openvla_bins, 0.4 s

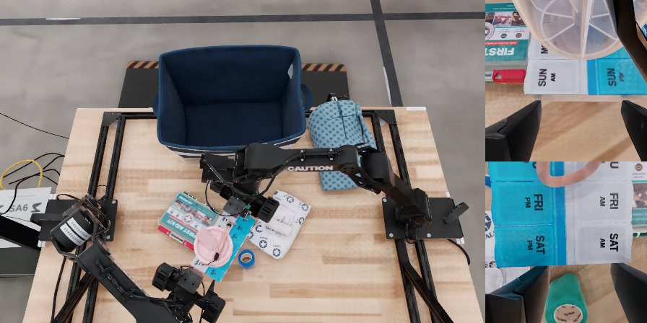R -7 125 939, -17 57 81, -85 -49 17, 44. L -105 293 872, 33 -22 92, 86 47 -20, 58. Camera 1015, -1 -43 -90

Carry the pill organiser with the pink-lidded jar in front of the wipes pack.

141 139 122 126 132 143 141 131 135 125 128 133 141 185
